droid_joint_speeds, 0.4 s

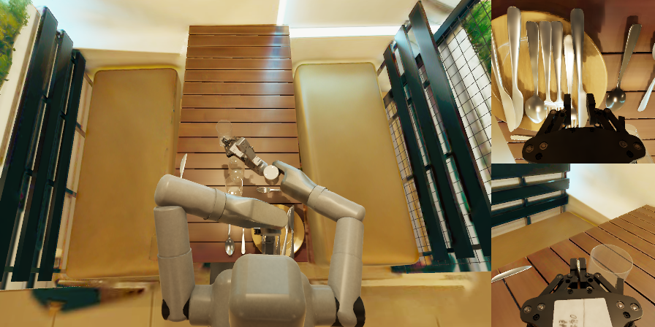R joints 75 16 -102 -69 76 -14 -7, 602 152 189, 62 78 -10, 78 -61 11, 2. L joints -115 6 114 -115 -21 9 -62, 237 -30 111, 0 0 -100, -5 100 0, 19. Camera 68 54 1231, 39 0 -92, 4 -100 1

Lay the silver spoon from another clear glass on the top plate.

[0.11, 0.05, 0.06, -0.13, 0.05, 0.13, -0.03, 1.00, 0.00, 0.00, 0.00, 0.00, 0.00, 0.00, 0.00, 0.74]
